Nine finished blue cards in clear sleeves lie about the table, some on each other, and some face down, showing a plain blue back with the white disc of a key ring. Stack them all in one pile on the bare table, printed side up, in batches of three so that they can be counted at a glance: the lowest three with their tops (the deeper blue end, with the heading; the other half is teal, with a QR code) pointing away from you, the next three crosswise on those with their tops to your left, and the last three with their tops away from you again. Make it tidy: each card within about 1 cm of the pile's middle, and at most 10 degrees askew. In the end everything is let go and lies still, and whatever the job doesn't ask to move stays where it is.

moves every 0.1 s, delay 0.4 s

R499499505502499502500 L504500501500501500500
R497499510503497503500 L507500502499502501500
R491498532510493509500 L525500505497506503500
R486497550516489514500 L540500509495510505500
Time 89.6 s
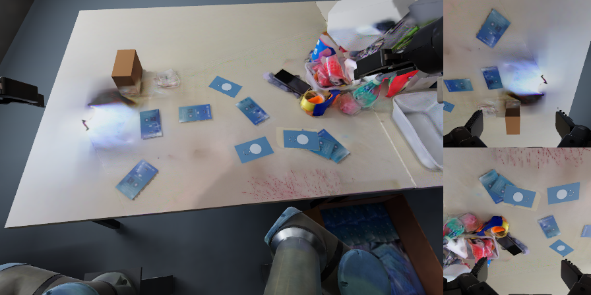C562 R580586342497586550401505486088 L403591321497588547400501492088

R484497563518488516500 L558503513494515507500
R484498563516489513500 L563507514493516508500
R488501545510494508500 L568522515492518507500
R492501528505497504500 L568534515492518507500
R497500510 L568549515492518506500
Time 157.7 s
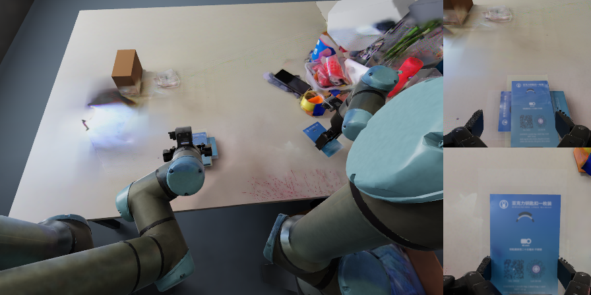C562 R595681353500600500584500554079 L472667341489578562599500517087

R414500491500509500500 L417500498477500496500
R414500492500509500500 L420501498477500497500
R414500493500508500500 L423500499478500497500
R413501492500509500500 L440500499483500497500
R414501492500509500500 L456500499488500498500
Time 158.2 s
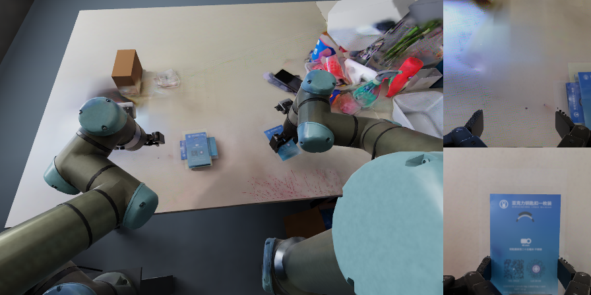C562 R555681348500600500591500542079 L435666339495596529599500517087

R414501491500509500500 L480501499494500499500
R414501491500509500500 L491500500
R419501492500508500500
R425501493500508500500
R448501495500505500500
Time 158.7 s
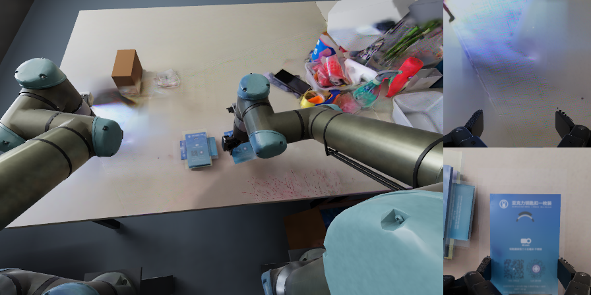C562 R516681344500600500596500528079 L406666338500600502599500517087

R466501496499503500500
R487501498
R494501499
hold
hold
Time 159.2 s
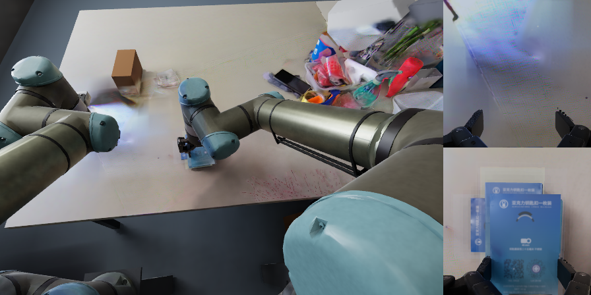C562 R484681340500600500599500517079 L405666338500600501599500517087

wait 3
R499502503
R499504505
R498510512
R497515516
R498516514
R499513509
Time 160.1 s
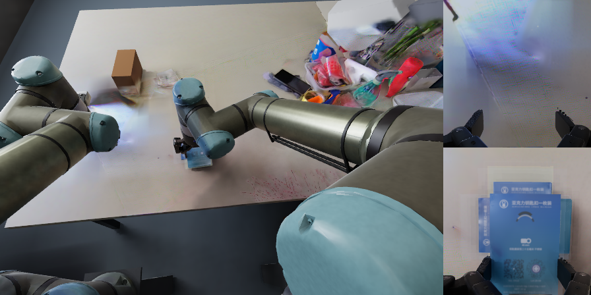C562 R481681340500600499599500517079 L405666338500600500599500517087

R499507504501500500508
R499505501501500500508
R500501500501500500508
hold
R500492500
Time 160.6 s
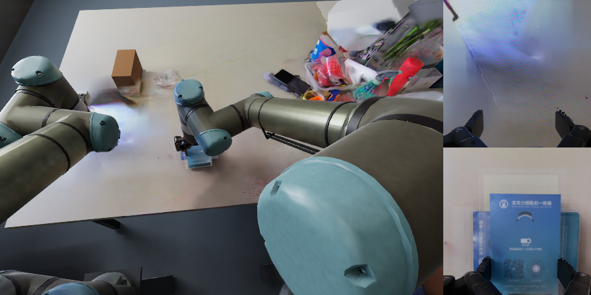C562 R480687344500600499599500517079 L405666338500600500599500517087

R500483501
R501459501
R501441501
R508430502
R514432503
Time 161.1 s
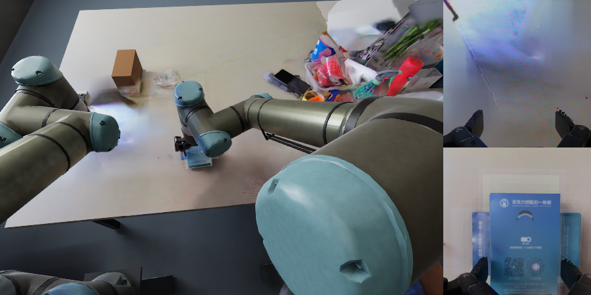C562 R480687344500600500599500517087 L405666338500600500599500517087

R522450504
R526467505
R524487504
R520495503
R511500501
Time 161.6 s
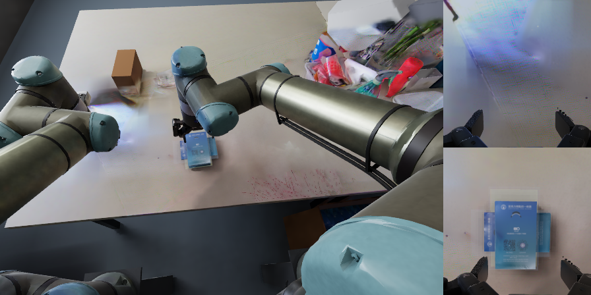C562 R484661345500600500599500517087 L405666338500600500599500517087

R506499501
R501498500
hold
hold
hold
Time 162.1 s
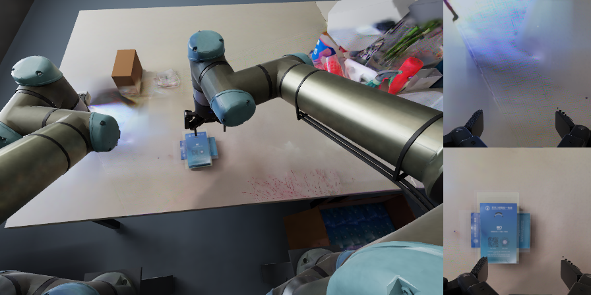C562 R492656347500600500599500517087 L405666338500600500599500517087

hold
hold
hold
hold
hold
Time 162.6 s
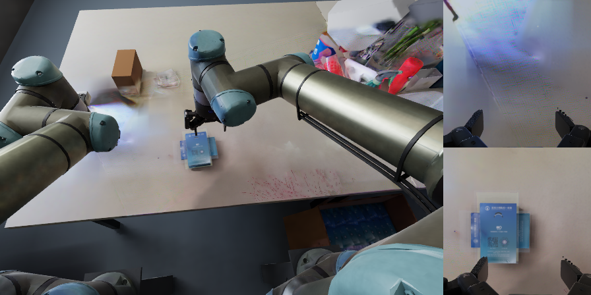C562 R492655347500600500599500517087 L405666338500600500599500517087

hold
hold
hold
hold
hold
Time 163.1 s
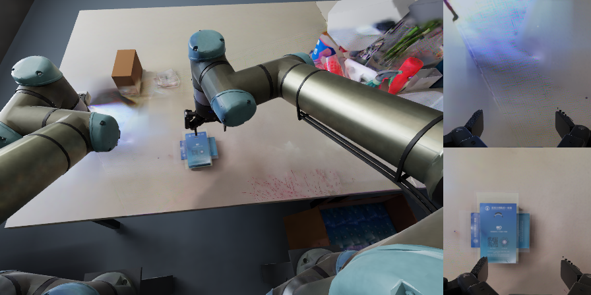C562 R492655347500600500599500517087 L405666338500600500599500517087

hold
hold
hold
hold
hold
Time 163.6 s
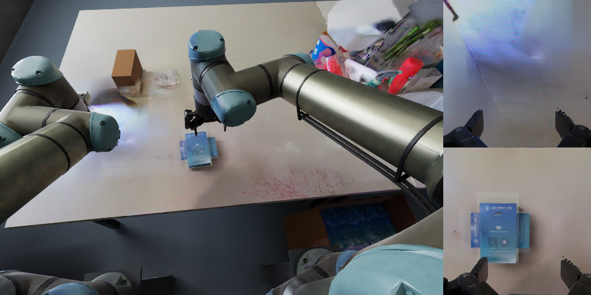C562 R492655347500600500599500517087 L405666338500600500599500517087

done
